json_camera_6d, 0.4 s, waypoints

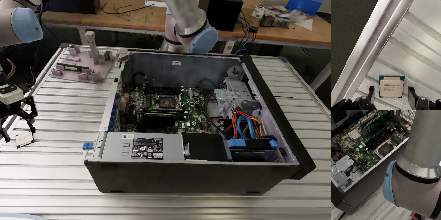R -422 69 545, 15 88 44, 84 -34 41, 60. Camera 504, 8 -68 -73
{"arm": {"position": [-0.422, 0.069, 0.545], "rotation": [-0.515, -0.316, 0.797, 0.845, -0.345, 0.409], "gripper": 0.060}}

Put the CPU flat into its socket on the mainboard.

{"arm": {"position": [-0.422, 0.076, 0.554], "rotation": [-0.514, -0.321, 0.795, 0.845, -0.347, 0.407], "gripper": 0.036}}
